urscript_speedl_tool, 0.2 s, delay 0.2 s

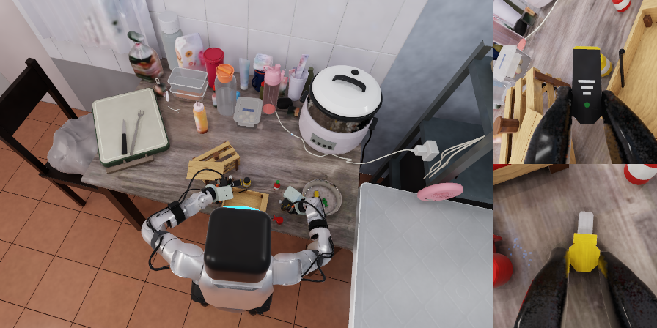R 194 1177 488, -48 81 35, 59 0 81, 24. L -48 1079 535, 62 49 61, 21 65 -73, 24. Camera 1191, 2 86 51, 100 -2 0

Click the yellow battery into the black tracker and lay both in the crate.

speedl(in_tool([0.140, -0.006, -0.077, -0.04, 0.07, -0.52]), a=5) # right
rq_move(255) # right
speedl(in_tool([0.000, 0.000, 0.000, 0.00, 0.00, 0.00]), a=5) # left
rq_move(255) # left
